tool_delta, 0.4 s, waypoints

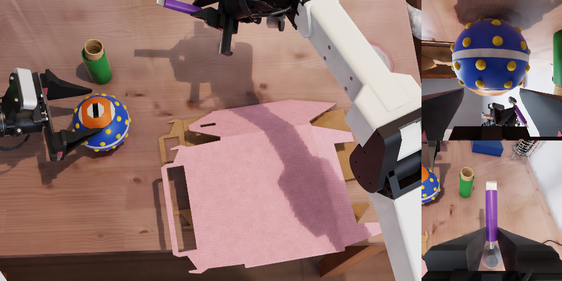R -22 696 534, -71 65 29, 12 -30 95, 16. L -209 785 385, 89 36 29, -32 2 95, 79. Camera 885, 0 92 39, 100 0 0

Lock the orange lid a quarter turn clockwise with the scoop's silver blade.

R499501503498500385484 L496502499527500512499
